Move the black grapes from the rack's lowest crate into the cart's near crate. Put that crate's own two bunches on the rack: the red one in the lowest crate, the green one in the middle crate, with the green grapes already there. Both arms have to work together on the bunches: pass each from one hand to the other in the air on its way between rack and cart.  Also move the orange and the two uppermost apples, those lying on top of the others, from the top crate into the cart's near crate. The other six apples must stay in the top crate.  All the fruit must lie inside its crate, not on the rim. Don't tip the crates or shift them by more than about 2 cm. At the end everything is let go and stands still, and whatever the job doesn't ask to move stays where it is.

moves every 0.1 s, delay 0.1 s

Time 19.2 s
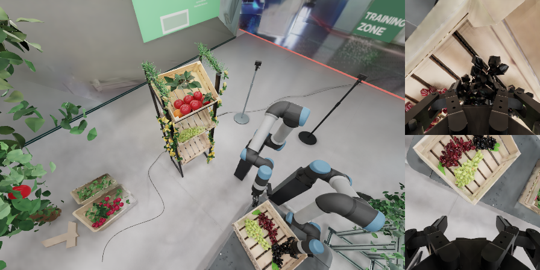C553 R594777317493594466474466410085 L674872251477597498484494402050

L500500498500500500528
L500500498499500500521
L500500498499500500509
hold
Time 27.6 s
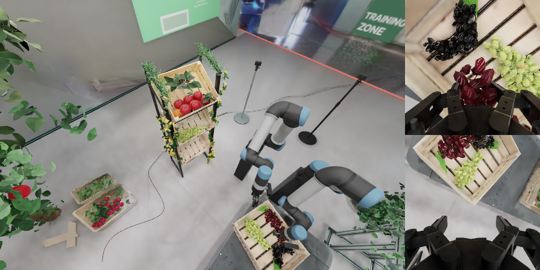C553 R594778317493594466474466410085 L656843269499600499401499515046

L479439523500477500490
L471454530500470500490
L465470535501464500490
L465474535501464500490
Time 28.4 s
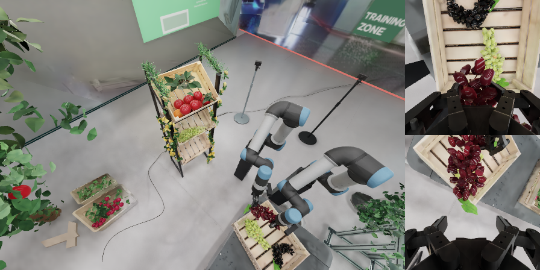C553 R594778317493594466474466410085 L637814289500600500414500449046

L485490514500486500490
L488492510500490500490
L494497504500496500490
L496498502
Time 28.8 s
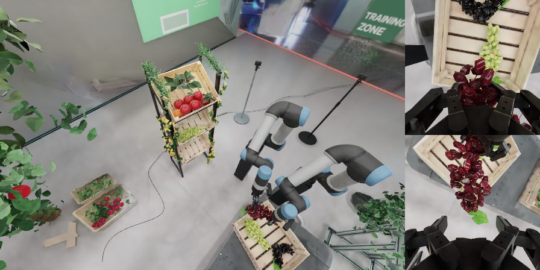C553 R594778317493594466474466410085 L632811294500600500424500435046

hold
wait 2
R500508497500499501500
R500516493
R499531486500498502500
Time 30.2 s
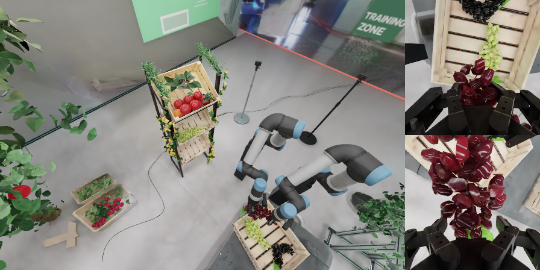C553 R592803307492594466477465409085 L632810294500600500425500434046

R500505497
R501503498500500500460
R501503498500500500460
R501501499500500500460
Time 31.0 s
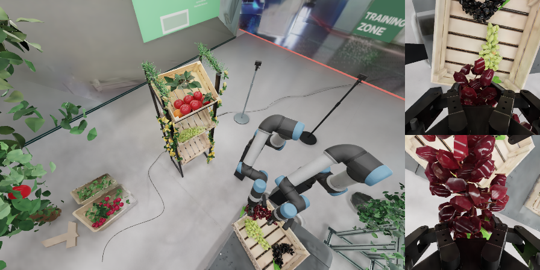C553 R592805306492594466477465409061 L632810294500600500425500434046

hold
L500500500500500500539
L500500500500500500539
L500500500500500500539
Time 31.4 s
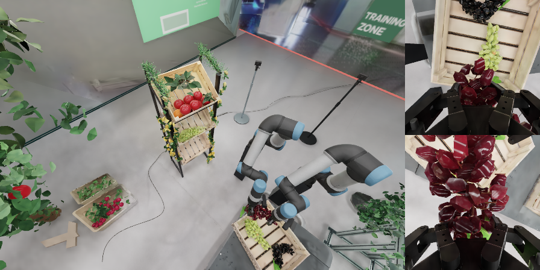C553 R592805306492594466477465409061 L632810294500600500425500434049

L500500500500500500532
L500500500500500500519
L500500500500500500506
hold
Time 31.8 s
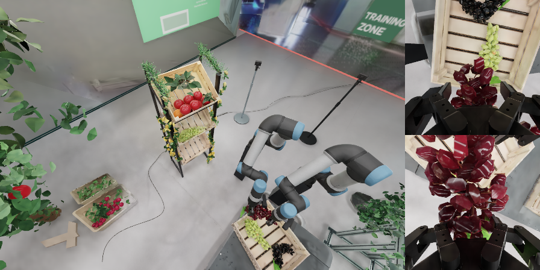C553 R592805306492594466477465409061 L632810294500600500425500434085

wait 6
L500493500
L500486500
L500471500
L500462500
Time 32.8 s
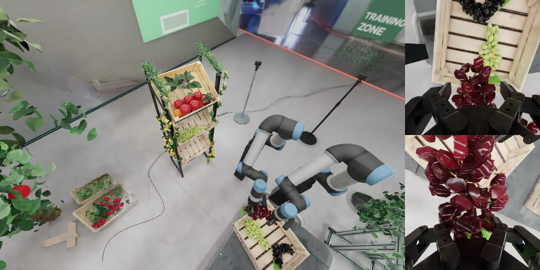C553 R592805306492594466477465409061 L632809294500600500425500434085

L500462488501501501500
L500469477501502501500
R497500503500503500490 L500499458502504501500
R494501507500506499490 L500524449502505501500
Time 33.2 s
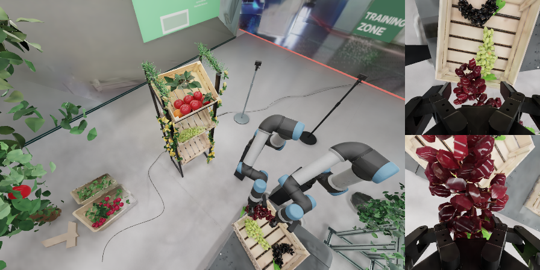C553 R592806306492594466477465409061 L631796289499600501424500435085

R488503514499514497490 L501545442502505501500
R483504519499518496490 L501546443502505502500
R477505527498526494490 L501553452502504501500
R474506531498529493490 L501560460502503501500
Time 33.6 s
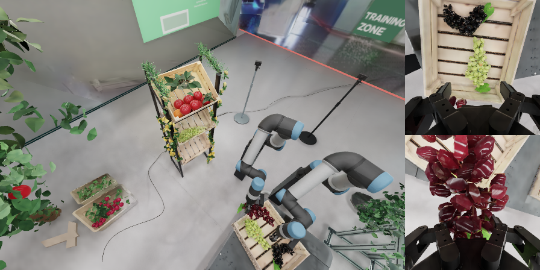C553 R588807311490594467460465415061 L631810269498600503420500440085

R471507535498533492490 L501567477
R470507535498533492490 L502569486
R470507536498534493490 L502564496
R470507536498534493490 L503559498
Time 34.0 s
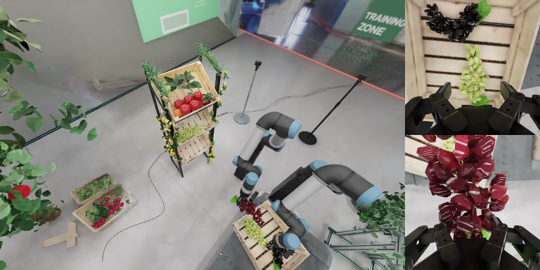C553 R578810323487594469427470438061 L631833261497600504419500442085

R470507535498534493490 L502547500
R470506535498534492490 L503541501
R470507535498534492490 L503528501
R470507536498534492490 L503521500
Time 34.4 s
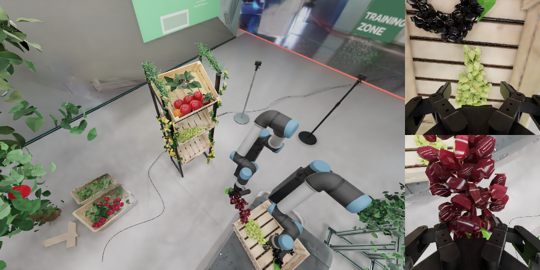C553 R569813334484595473408476470061 L631848261497600504419500442085

R470507537498534492490 L502510500
R471507537498534492490 L502505500
R471508536499534492490
R471509536499534493490
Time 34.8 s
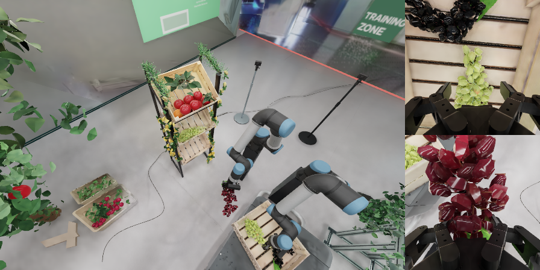C553 R558816349484596478402487517061 L631853261497600504419500442085

R470511537498534494490
R470513538498534496490
R470517538498534498490
R471519538499535499490
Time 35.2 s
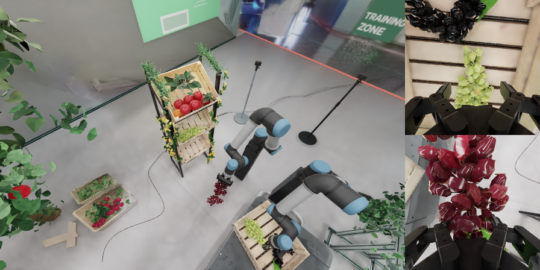C553 R547819362482597483417494556061 L631853261497600504419500442085

R471522539499535501490
R471524539500535502490
R471527539500534505490
R471529539501534506490
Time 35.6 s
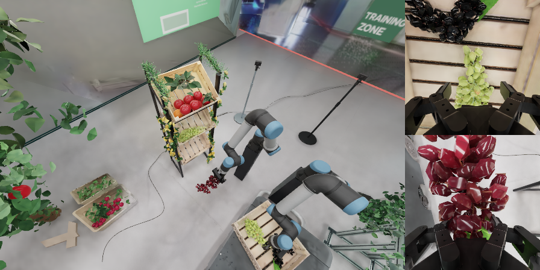C553 R537827375475596491449495586061 L631853261497600505419500442085

R472530539501534507490
R472530539502534507490
R472529539501534508490
R471529539502534508490
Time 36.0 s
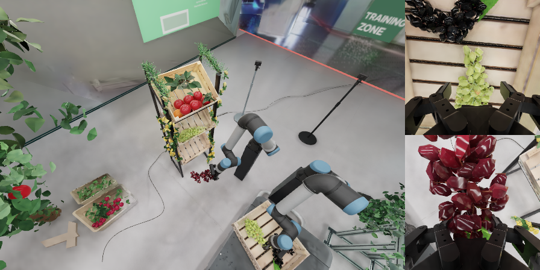C553 R527837389466594505489491599061 L631853261497600505419500442085

R471529539501534508490
R471529539502534508490
R471529539501534508490
R471529539501534508490
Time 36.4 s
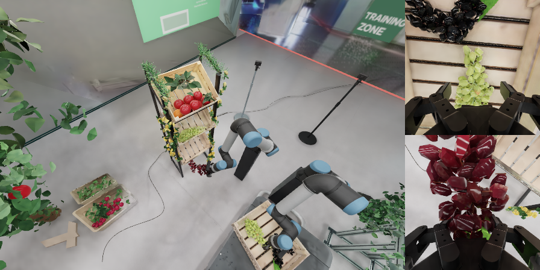C553 R517847403463590522532490594061 L631853261497600505419500442085

R471529539501534508490
R471529541502534508490
R467528549504530509490
R463527557505526510490
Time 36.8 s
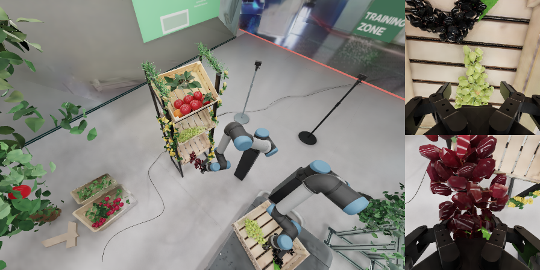C553 R507857417467586538568494573061 L631853261497600505419500442085

R460521564508515510490
R459516566509508509490
R459512567511502508490
R460512566510502508490
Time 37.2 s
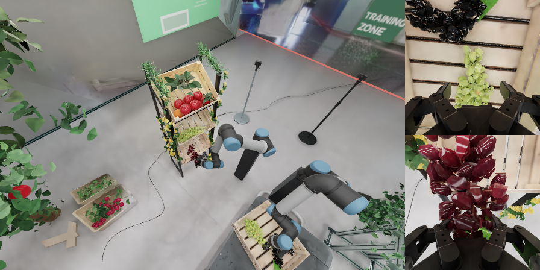C553 R493864439465578552581497559061 L631853261497600505419500442085

R464511560510501508490
R467510555509500507490
R474508545508500505490
R478507538506500504490
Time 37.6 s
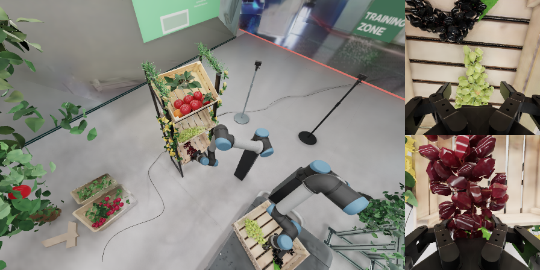C553 R481867458459569560582499557061 L631853261497600505419500442085

R485505526504501503490
R489504519503500502490
R495502509
R498502505
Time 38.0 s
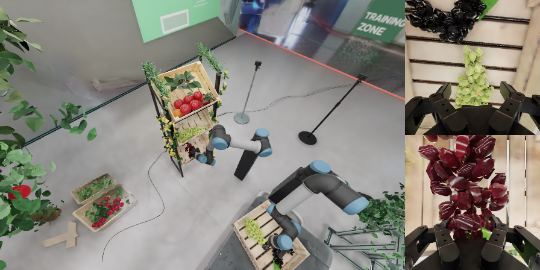C553 R475869469456563564582499557061 L631853261497600505419500442085

hold
hold
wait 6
R498505502 L500506500
R496509505499501499490 L500513501
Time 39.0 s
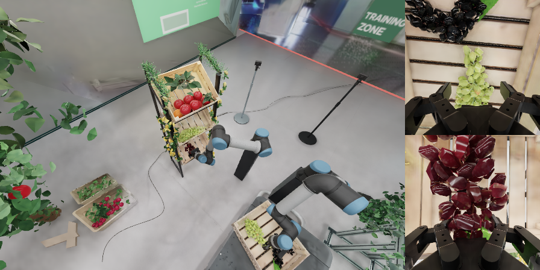C553 R474869470456563564582498557061 L631853261497600505419500442085

R492519509497501496490 L500526501
R490525512496502495490 L500534501
R488533515495502494490 L499542501
R487535517495502494490 L498544501
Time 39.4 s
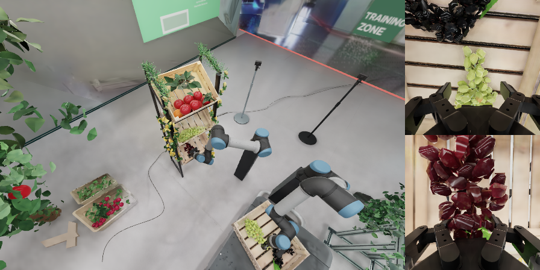C553 R471876473460567563583496556061 L632863261498600505419501442085

R488533516495501494490 L497539501
R489528513497501496490 L496533501
R491524511498500498490 L496527501
R490522511 L496527501
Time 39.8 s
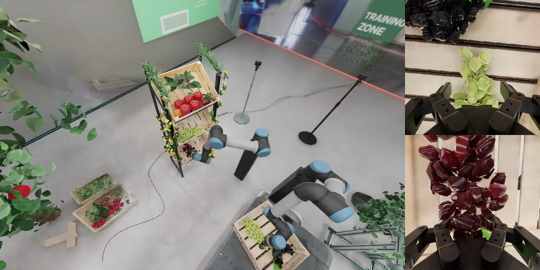C553 R467887478465572560583494555061 L632876262498600505419501442085

R491522511 L496519500
R491521511 L496513500
R494517508 L496505499
R495512506 L497503500
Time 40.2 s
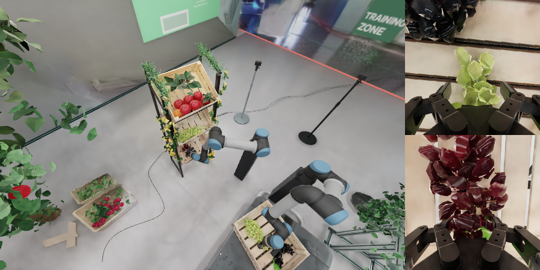C553 R464894482465572560583494555061 L632883262498600505419501442085

R498506502499500499524 L496501499499500501460
R499503501499500499524 L497501500499500501460
R500501500500500499524 L497500500500500500460
R499500500500500500518 L498500500500500500460
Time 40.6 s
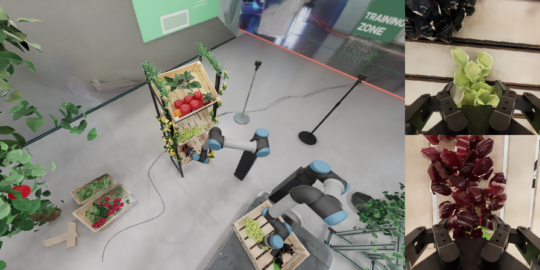C553 R463897484466573559583494555074 L632884262497600504419500442062

R499500500500500500506 L498499500500500500460
L499499501500500500460
L499496501500500500460
L499493501
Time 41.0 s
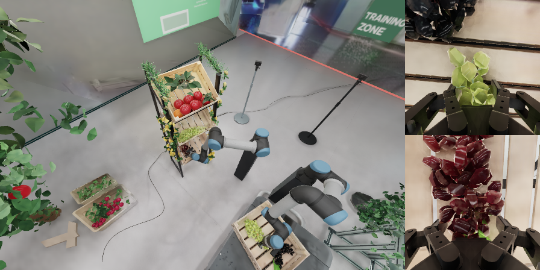C553 R463897484466573559583494555085 L631884262497600505419500442054

L499493501
L498495500
L497497500
L496497499
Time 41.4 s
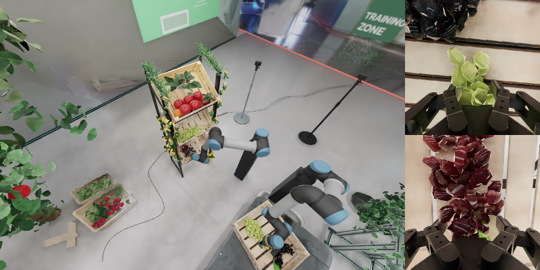C553 R463897484466573559583494555085 L632883262498600505419501442054

L497497499
L497497499
L497497499
L498498499
L498498499
hold
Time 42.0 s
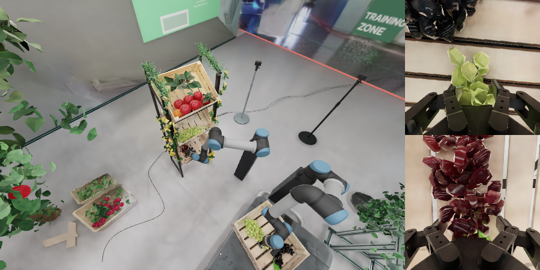C553 R463897484466573559583494555085 L631882262497600505419500442054

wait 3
R502494495
R505488491
R510478482
R513472478
R515466472
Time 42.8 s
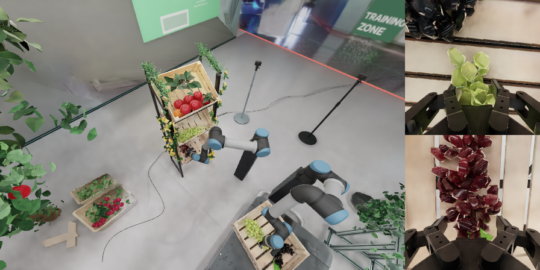C553 R465892480466573560583494555085 L631882262497600504419500442054

R516464471
R520458464
R523452460
R526447455
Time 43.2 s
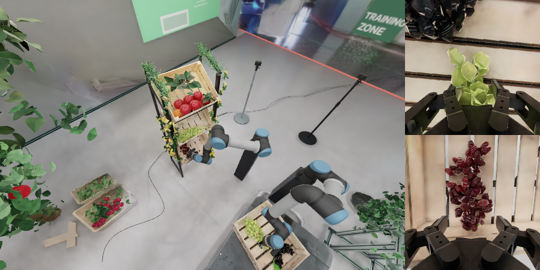C553 R470881471466573560583494555085 L631882262497600504419500442054

R526446455500499499500
R529449452499493497500
R531451450499487495500
R534458448498478491500 L500495500
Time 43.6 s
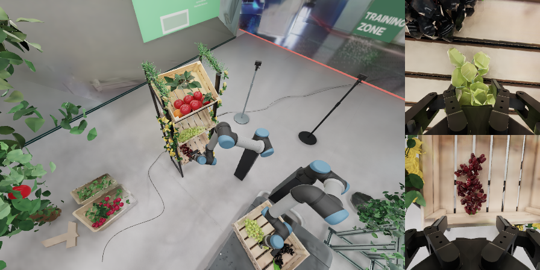C553 R481859452465574558580492559085 L631882262497600504419500442054

R534462448498473488500 L500491500
R535468448498469486500 L501481500
R535469448498469486500 L501476501
R535470449498469487500 L501466501
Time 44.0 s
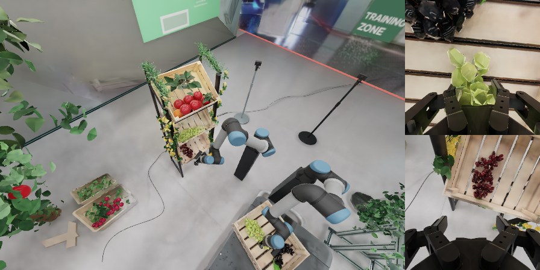C553 R493846434459580543555484582085 L631878262497600504419500442054

R535469450497469486500 L501461501
R535470450497468486500 L502453501
R536470450497468486500 L502448501
R536470449498468486500 L502444501
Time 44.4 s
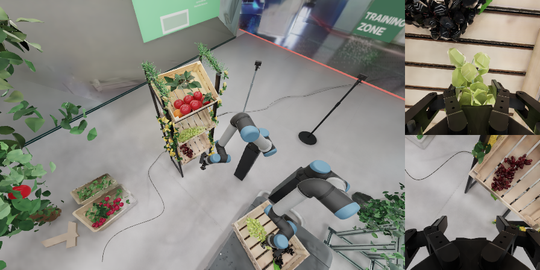C553 R505834416460588525517480597085 L631863262497600504419500442054

R537470449498469486500 L502444501
R537470449498469486500 L501444501
R537470450497469486500 L500444502500501501490
R537470449496469486500 L493445505499504505490
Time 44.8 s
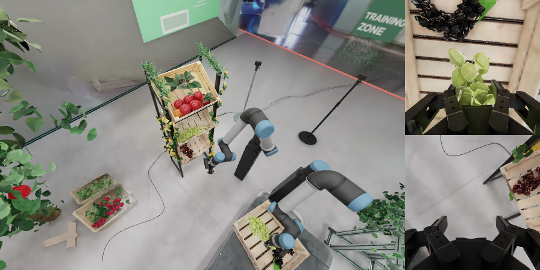C553 R518823398470595509476483596085 L631842262497600504419500442054

R536469448495469486500 L486447509497506509490
R536469445493470485500 L476457514495510514490
R536468444492471484500 L470465518494512518490
R536469442490472482500 L466474520494514520490
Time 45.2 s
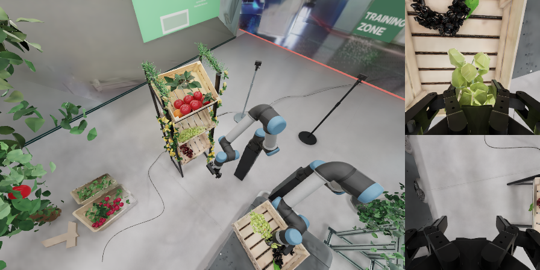C553 R531812380487599494440497580085 L624824265484599501415487449054

R535469441490473481500 L465477520494514521490
R534469439488475479500 L466480520494515520490
R534469439488476479500 L466480520494515521490
R534471439487478477500 L467480520494514520490
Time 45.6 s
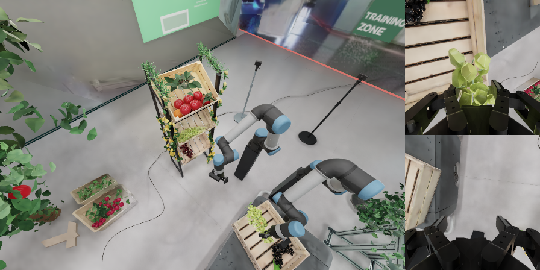C553 R544801359516597482420523555085 L612815272459591498414461467054

R534473439487479477500 L467481520494514520490
R533474439486480476500 L470484519495513518490
R533474439485481476500 L472486518495512517490
R529476444487483477500 L476489515496510514490
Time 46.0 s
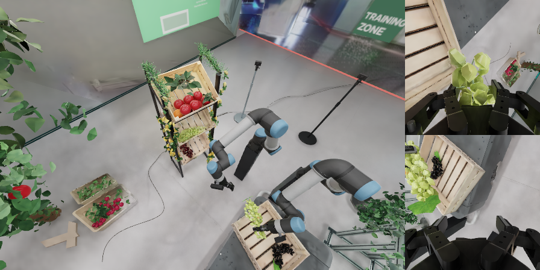C553 R556790338548584475420554527085 L600807278438578500423439484054

R526479450488485479500 L479491514496509513490
R521484460491487484500 L484494511497508510490
R518487466492489486500 L487495510498506508490
R512492477495493491500 L491498507499504505490
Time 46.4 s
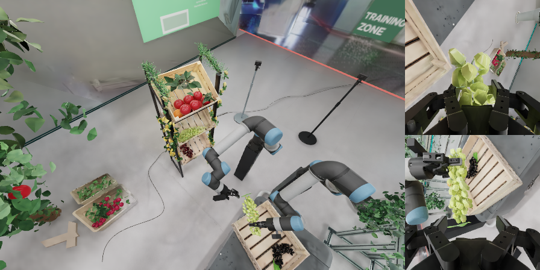C553 R565782321571566475433574504085 L592802283426568504432427495054

R509496483496495493500 L493499505499503504490
R504500492498498497500 L496502502499502502490
R502502495 L498503501
R500503499 L500504501
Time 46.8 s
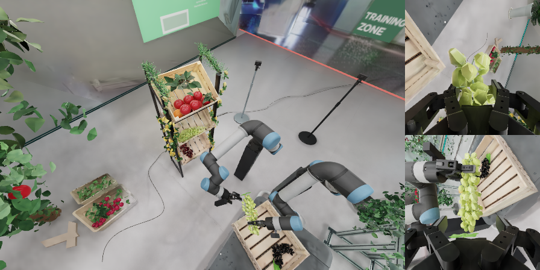C553 R567779316577560477438579497085 L590801284423564506436423498054

R500503499 L500504501
R500502499 L501504501
L501503500
hold
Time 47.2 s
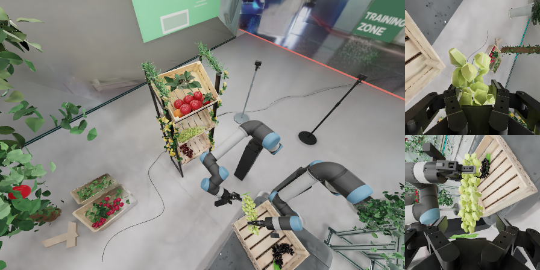C553 R567780315577559477438579497085 L590801284424564506436423499054

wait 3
R506503499
R511507498
R522513495500499500500
R529517493
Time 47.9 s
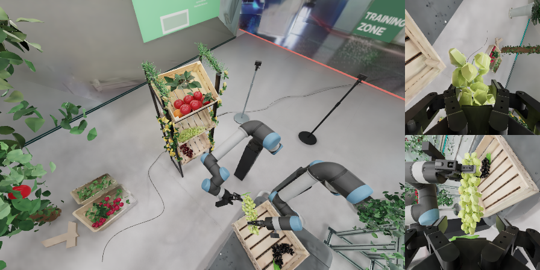C553 R570782315577559477439579497085 L590802284424564506436424499054

R535520492
R534522492500499500500
R530520493
R527518493
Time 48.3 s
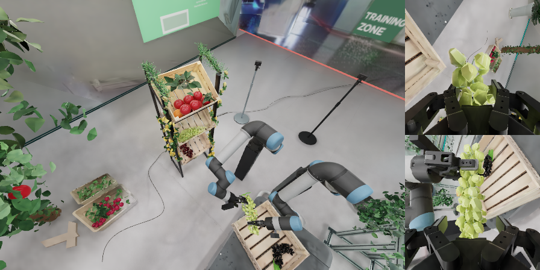C553 R581790312578559478439579496085 L590802284424564506436424499054

R525517494
R524516494
R518511496
R512507498
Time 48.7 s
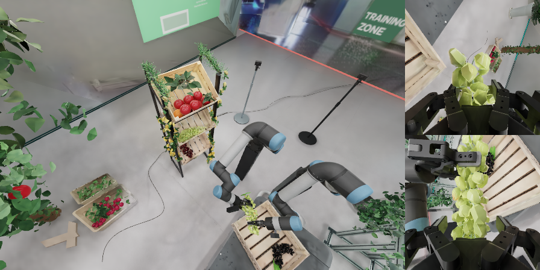C553 R589796309578559478439579496085 L590802284424564506436424499054

R506503499
R504503500
R503502500500500500460
R503502501500500500460
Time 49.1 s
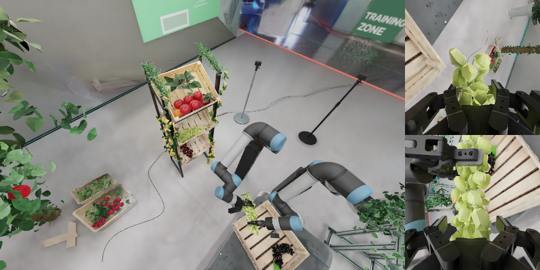C553 R592797309577559478439579496084 L590802284424564506436424499054

R502501501500500500460
R502500501500500500460
R501500501500500500460
R501500501500500500460
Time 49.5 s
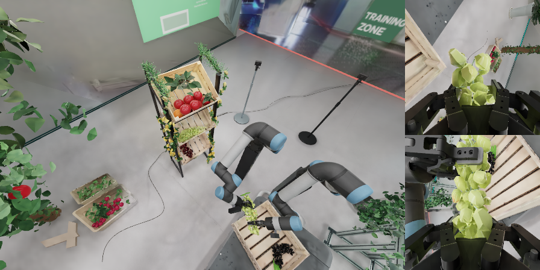C553 R592798309578559478439579496044 L590802284424564506436424499053

R500499501500500500460
R500499501500500500460
L499500500500500500532
L499500500500500500532
